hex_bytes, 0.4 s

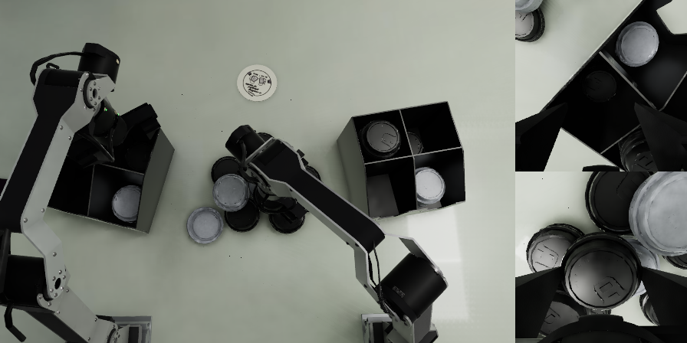R 34 794 140, 2 100 -2, -71 3 70, 82. L -256 710 223, 0 100 -2, -86 -1 -51, 87. Camera 856, 1 97 23, 100 -1 0

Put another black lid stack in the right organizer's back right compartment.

5846C64A18047FC77A30E9756DE66E7FE803904002
